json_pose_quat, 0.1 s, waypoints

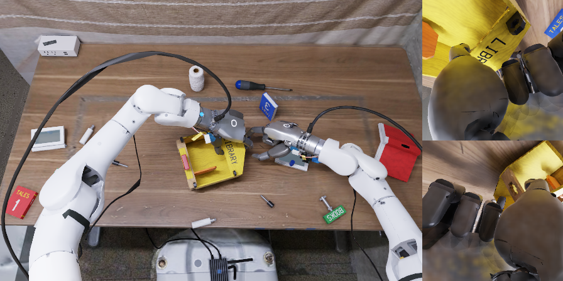R 528 -111 80, -19 68 -71, -96 -27 0, 42, tips -37 -140 235, -36 -189 235, -14 -149 134, 6 -152 126, 27 -156 120. L 526 -45 104, 7 -1 -100, 29 -96 3, 63, tips -49 132 235, -52 207 234, -9 137 133, 10 139 129, 36 142 125. Camera 108 25 1037, 43 -1 -90, -1 -100 0
{"right": {"position": [0.528, -0.111, 0.080], "rotation": [0.231, -0.735, 0.559, 0.306], "gripper": 0.042, "thumb": [-0.037, -0.140, 0.235], "index": [-0.036, -0.189, 0.235], "middle": [-0.014, -0.149, 0.134], "ring": [0.006, -0.152, 0.126], "little": [0.027, -0.156, 0.120]}, "left": {"position": [0.526, -0.045, 0.104], "rotation": [0.011, 0.989, 0.146, 0.035], "gripper": 0.063, "thumb": [-0.049, 0.132, 0.235], "index": [-0.052, 0.207, 0.234], "middle": [-0.009, 0.137, 0.133], "ring": [0.010, 0.139, 0.129], "little": [0.036, 0.142, 0.125]}}

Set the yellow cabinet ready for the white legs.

{"right": {"position": [0.536, -0.109, 0.080], "rotation": [0.233, -0.734, 0.559, 0.307], "gripper": 0.041}, "left": {"position": [0.530, -0.045, 0.102], "rotation": [0.008, 0.989, 0.145, 0.039], "gripper": 0.020, "index": [-0.052, 0.207, 0.235]}}
